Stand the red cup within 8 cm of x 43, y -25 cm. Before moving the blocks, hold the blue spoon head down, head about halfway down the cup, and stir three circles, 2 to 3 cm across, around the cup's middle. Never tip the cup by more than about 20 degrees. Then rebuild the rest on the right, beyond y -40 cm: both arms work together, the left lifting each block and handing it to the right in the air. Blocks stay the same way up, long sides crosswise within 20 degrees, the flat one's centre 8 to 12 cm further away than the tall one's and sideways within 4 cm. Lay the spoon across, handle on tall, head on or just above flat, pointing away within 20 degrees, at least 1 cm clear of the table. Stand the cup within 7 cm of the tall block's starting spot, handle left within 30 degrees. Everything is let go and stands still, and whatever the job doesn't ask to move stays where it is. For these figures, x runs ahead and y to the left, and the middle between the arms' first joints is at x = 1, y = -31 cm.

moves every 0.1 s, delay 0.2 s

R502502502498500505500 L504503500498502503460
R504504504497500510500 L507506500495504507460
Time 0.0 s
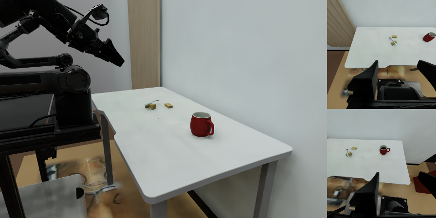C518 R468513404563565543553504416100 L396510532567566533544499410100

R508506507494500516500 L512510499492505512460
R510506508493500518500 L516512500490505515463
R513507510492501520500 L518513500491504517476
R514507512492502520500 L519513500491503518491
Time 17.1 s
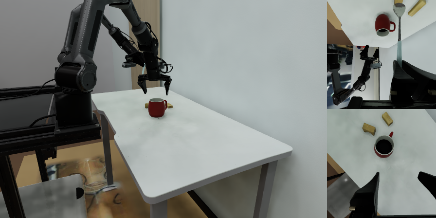C518 R493558487508594532597501475099 L474531540561551440571498571011

R496514489 L498507492496501502490
R496514492 L498507493496501502504
R495514494 L498507493496501502500
R495515494 L498507493496501502500
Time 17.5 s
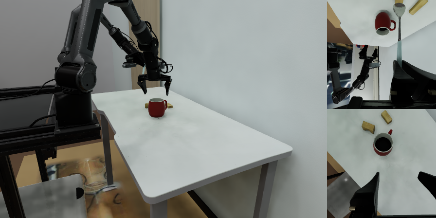C518 R494557484508594532597501475099 L474531540562550440570499571011

R496513495 L498506493497501502500
R496512496 L498506493497501502500
R497512496 L497506493497501502490
R497512496 L498506494497501502504
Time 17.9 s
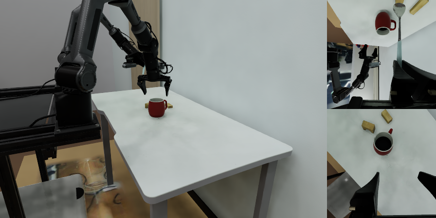C518 R493558484507594532597501474099 L475531540562550439570499571011

R497512496 L498506494497501502500
R496512496 L497506493497501502500
R496512496 L498506493497501502490
R497511496 L498506493497501502490
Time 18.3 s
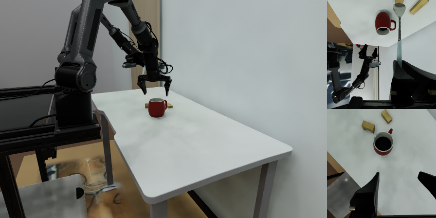C518 R493558484507594532597501474099 L475531540562550439570499571011

R497510497 L498506494497501502504
R497510497 L498506494497501502500
R497510497 L498506493497501502500
R497509497 L498506493497501502500
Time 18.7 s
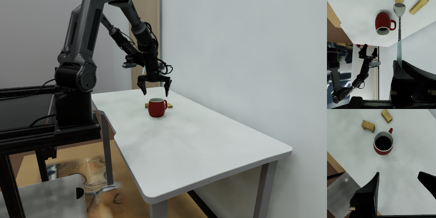C518 R493559484507594532597501474099 L475531540562550439570499571011

R497509497 L497506494497501502500
R498508497 L497506494497501502500
R498507498 L498506493497501502500
R498506498 L498506494497501502500
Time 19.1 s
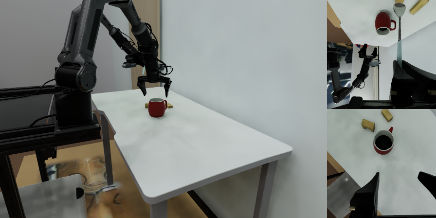C518 R493559483507595532597501474099 L475531540562550439570499571011

R498506498 L497506494497501502500
R498506498 L498506493497501502500
R498506498 L498506494497501502500
R498506498 L498506494497501502500
R498504498 L498506494497501502500
R499502499 L498506494497501502500
L498506494497501502500
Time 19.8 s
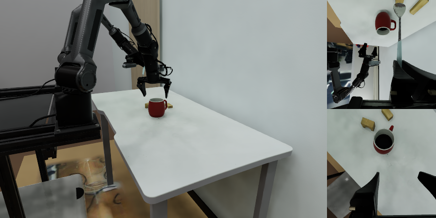C518 R493560483507595531597502474099 L475531540562550439570499571011

L498506494497500502500
L498504495
L499502497
L499501498
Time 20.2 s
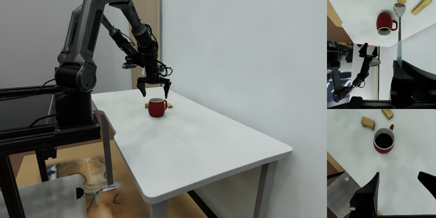C518 R492561483506595531597502474099 L474532539561549438571502571011

hold
L508501487499503500500
L517501475498505499500
L525500467498507498490
L529499467498506498490
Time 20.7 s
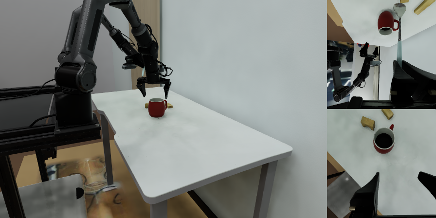C518 R492561483506595531597502474099 L475533536560549436572503569011

L530499468499505498504
L530499469499505498500
L531500469499505498490
L531500469499505498490
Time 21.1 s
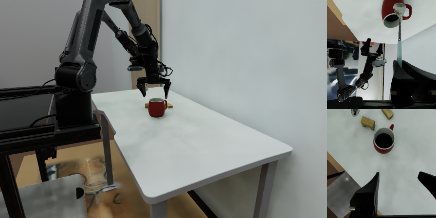C518 R492561483506595531597502474099 L483533524554545429579503562011

L529508471499504499504
L528517472499504499500
L522517481
L514523491500500499490
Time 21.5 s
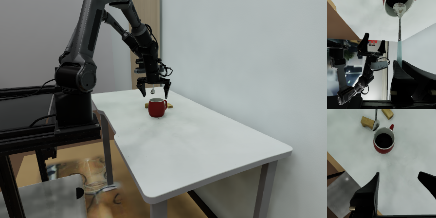C518 R492561483506595531597502474099 L492535512549542424583503555011

L509525499
L507526503502499498504
L506520503502499498500
L505516503502499498490
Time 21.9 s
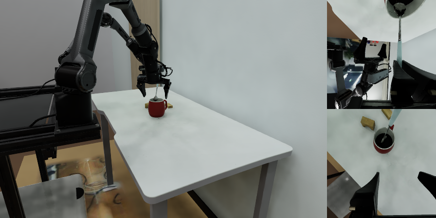C518 R492561483506595531597502474099 L495543508547541422585505553011

L505513503502498498490
L505512503502498499504
L505511503
L504511503502499500490
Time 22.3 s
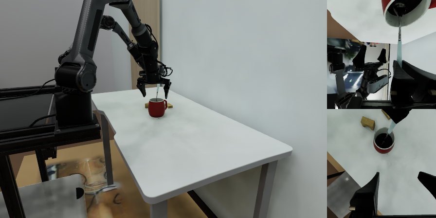C518 R492561483506595531597502474099 L495548508547541422585504553011

L504508502
L504507502502499499504
L504507503
L505507503502499498490
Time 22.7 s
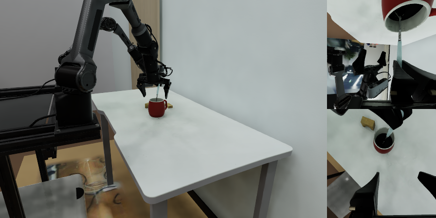C518 R492561483506595531597502474099 L495551508547541422584505553011

L504506503
L504503503502499499504
L505501503
L505500503502499499490
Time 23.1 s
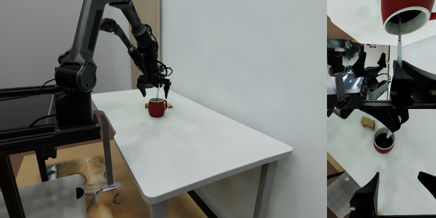C518 R492561483506595531597502474099 L495553508547541422585504553011

L504500503
L504501503502499499504
L504501503
L504501503501499500490
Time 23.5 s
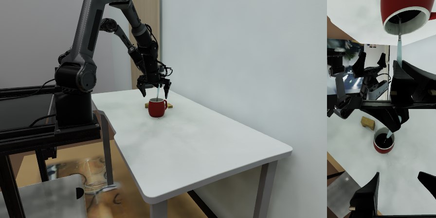C518 R492561483506595531597502474099 L495553508547541422585504553011

L504501503
L504500503502499500504
L504500502
L504500503502499499490
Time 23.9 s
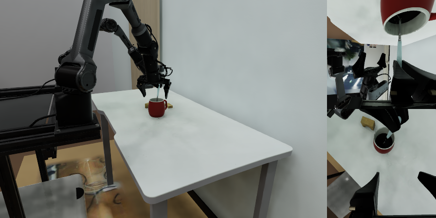C518 R492561483506595531597502474099 L495554508547541422585504553011

L504500503
L504500502502499499504
L504500503
L504500503
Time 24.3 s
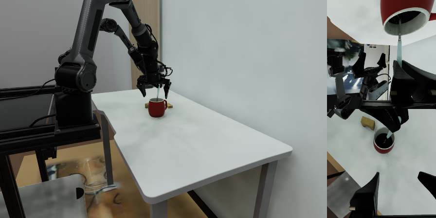C518 R492561483506595531597502474099 L495554508547541422585504553011

L504500502501499500490
L504500502
L504500503502499499504
L504500503
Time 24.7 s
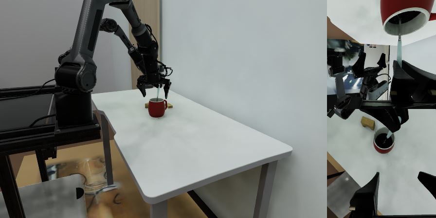C518 R492561483506595531597502474099 L495554508547541422585504553011

L504500502
L504500502502499499490
L504500503
L504500503501499500504
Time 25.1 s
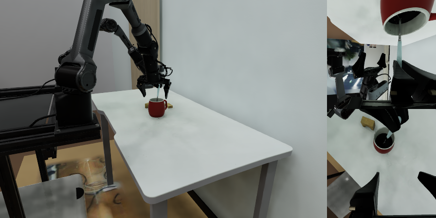C518 R492561483506595531597502474099 L495554508547541422585504553011

L504500502
R501501496500505502460 L503500498502499499490
R502501493500509504460 L502501493
R504501487500516507474 L505501492502499499504
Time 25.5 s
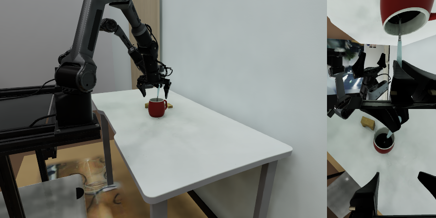C518 R492561483506595531596502474092 L495554508547541422584504553011

R505501482499520509493 L508501494
R505500479499523510500 L510501502
R505499479499524510500 L512500509501499500490
R504498480500524510500 L509501514
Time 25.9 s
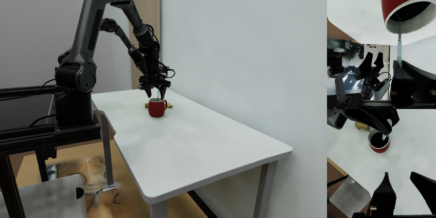C518 R493562480505595530591508458058 L496554505548541422585503553011

R504499480500523510500 L505501517501499501504
R504499480500523510500 L498501517
R504499479499523510500 L494499516
R504499479499524510500 L489499511501500500490
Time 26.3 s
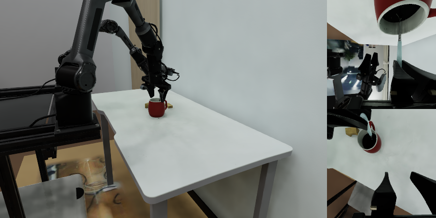C518 R495562474502596529575517437058 L498554508548541423584503554011

R504499480499524509500 L485499506
R504499480500524509500 L485498500501501499504
R504499480500524509500 L487495496
R503499480500524510500 L492494492501500498490
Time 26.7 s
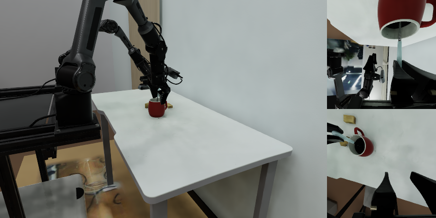C518 R497562468500596528554523419058 L495555511548542423584505554011

R503499480499523510500 L497493490
R503499480499523510500 L503494488500499498504
R503499480499523510500 L507495488
R503499481499524509500 L511496492
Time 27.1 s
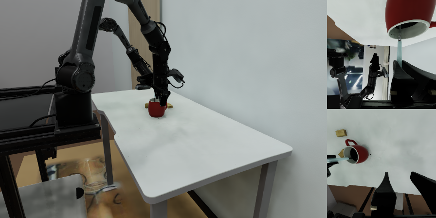C518 R498562463498596528529527408058 L492555508547541422584504554011

R502499481500524509500 L515497496502499499490
R502499481500524509500 L518498502
R502499481500523510500 L518499506502499500504
R502499481499523510500 L513501511
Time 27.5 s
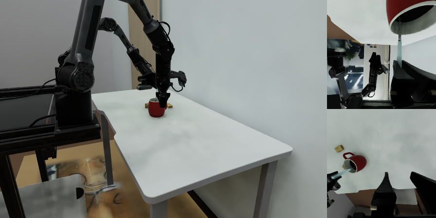C518 R500561458497596528501528404058 L494554505548540422585503553011

R501499481499523510500 L510502514
R501499481499524510500 L504503517502499501490
R501499481499524510500 L500502519
R501499481500524510500 L494501516501499500504
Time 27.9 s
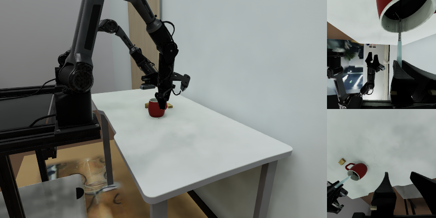C518 R502561453495596529474527407058 L498554506548541422585503553011

R501499482500523510500 L490499513
R501499482500523510500 L487499506500501500490
R500499482499523510500 L485498501
R500499482499524510500 L487496496501501499504
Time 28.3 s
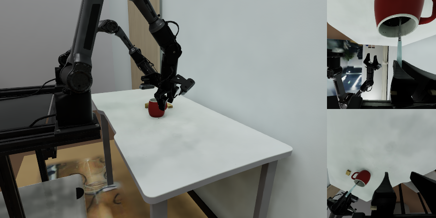C518 R503561448494595530448523417058 L496555511549541423584504555011

R500499482500523510500 L489494493
R500499482500523511500 L496494491
R500499483500523511500 L501494488501499498490
R499499483500524511500 L507495488
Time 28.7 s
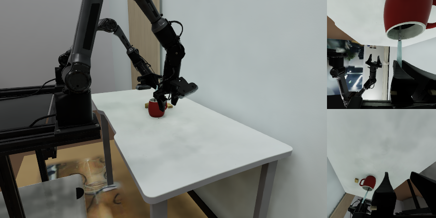C518 R505561444493594532427517434058 L492555509547542422584505554011

R499500483500524511500 L510496490502499499504
R498500484500522510500 L514497496
R498499486500520510500 L518497500
R497499489500515508500 L518497506501499499490
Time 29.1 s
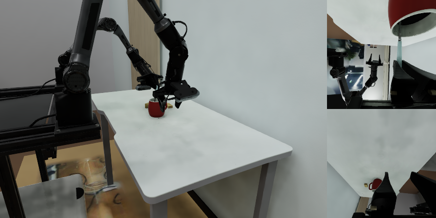C518 R506561439492594534411509455058 L493555505547541422584504553011

R497499491501511506500 L515500509
R496500494500506504500 L510502513502499501504
R495500496500503503500 L505501516
R494500497500502503500 L500501518501500500490
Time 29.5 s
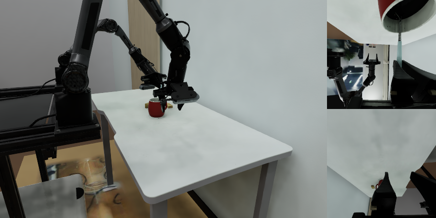C518 R507561436492593536405503470058 L498554506548540422584503554011

R494500497 L496501518
R494500497 L491500513500500500504
R494500497 L488499509
R494500497 L485499502
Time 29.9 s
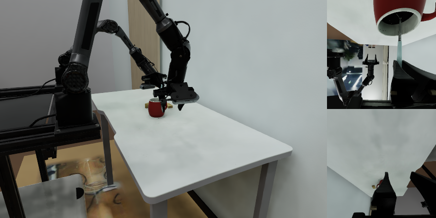C518 R507561436492593536404503471058 L497554510549541423584503554011

R495500498 L485497497
R497499499 L490495493
L495494491
L501494489
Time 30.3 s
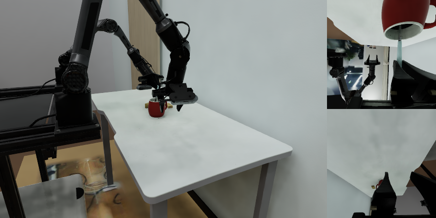C518 R506561435490593536404500472058 L493556510547542422584505554011

L505494487
L510495490
L513496493
L517496500
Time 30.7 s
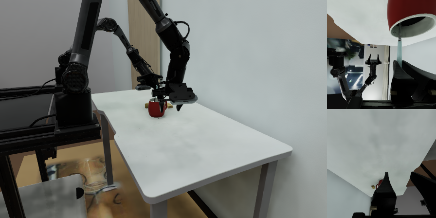C518 R506561435490593536404500472058 L492555506547540422584505553011

L519497504
L516500510
L512502513
L506502516
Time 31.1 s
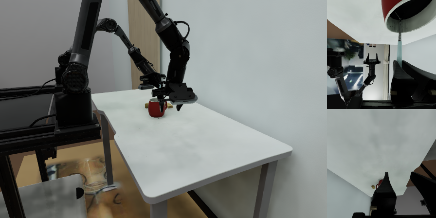C518 R506561435490593536404500472058 L497553505548540422584503554011

L501502518
L495494512
L490485505
L491474499
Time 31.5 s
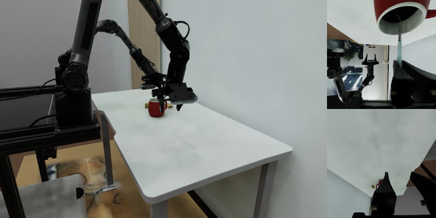C518 R506561435490593536404500472058 L498554509548541423584503554011

L494467498
L497467498
L497476498
L497480498
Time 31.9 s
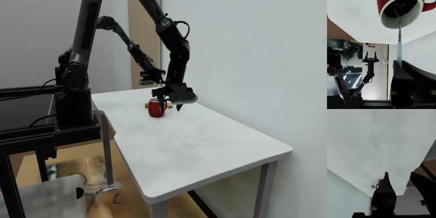C518 R506561435490593536404500472058 L496547509549541423584503555011

L497483498
L498483498
L498485498
L498485498
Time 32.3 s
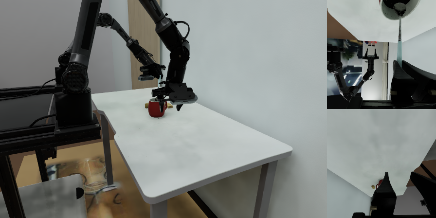C518 R506561435490593536404500472058 L496542509549541423583503555011

L499486498
L499485498
L499486498
L499488499
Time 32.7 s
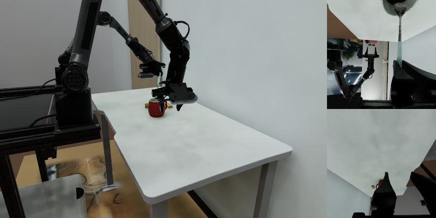C518 R506561435490593536404500472058 L496539509549541423583504555011

L500491499
L500493499
L500494499
L500493499
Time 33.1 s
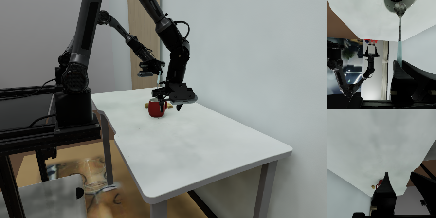C518 R506561435490593536404500472058 L496537509549541423583504555011

L500493499
L500494499
L500494499
L500493499
L500494499
L500494499
L500494499
L500493499
L500494499
L500495500
L500495500
L500495500
L501495500
L501495500
L501495500
L501495500
L501495500
L501496500
L501497500
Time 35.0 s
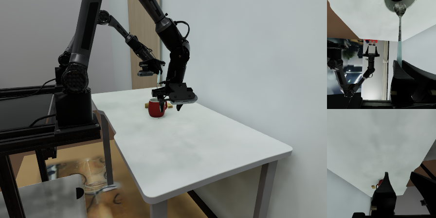C518 R506561435490593536404500472058 L495537509548541423584504555011

hold
hold
hold
hold
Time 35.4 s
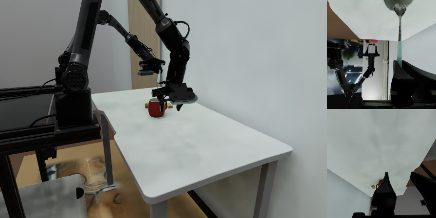C518 R506561435490593536404500472058 L496536509549541423584503555011

L498501493504504500500
L496502486507508500500
L494504478511513499500
L494506474514516499500
L494508473516517498500
L494509473517517498500
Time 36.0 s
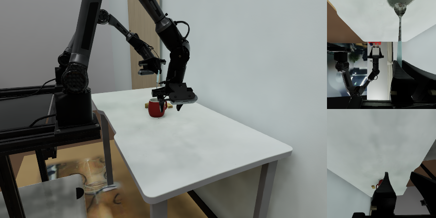C518 R506561435490593536404500472058 L494536503540547421590499545011

L494510474518516497500
L495510474518516497500
L496510475518516496500
L496510475518515495500
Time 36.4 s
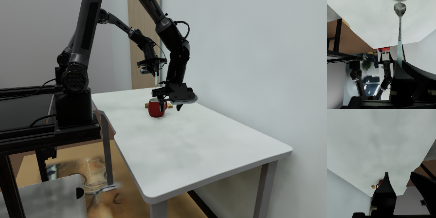C518 R506561435490593536404500472058 L491537493524560423597490522011

L496512476518515494500
L497514476518515494500
L498516478519514494500
L499520479519514494500
